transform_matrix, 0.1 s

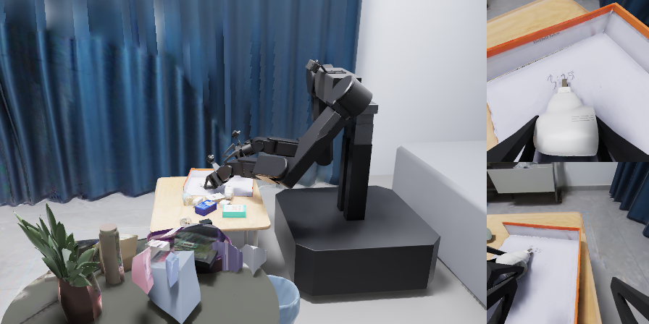R 435 -232 107, 92 0 -39, -2 -100 -3, 99. L 518 -114 24, 58 -48 -66, -63 -78 1, 56. Camera 575 1781 824, -10 -93 -34, -99 11 0
right matrix: 0.389 -0.016 0.921 0.435 -0.034 -0.999 -0.003 -0.232 0.920 -0.030 -0.390 0.107; gripper: 0.099
left matrix: 0.518 -0.627 0.581 0.518 -0.409 -0.779 -0.476 -0.114 0.751 0.009 -0.660 0.024; gripper: 0.056

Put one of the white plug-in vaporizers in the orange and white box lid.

left matrix: 0.518 -0.625 0.584 0.521 -0.416 -0.781 -0.466 -0.111 0.747 -0.002 -0.665 0.024; gripper: 0.014
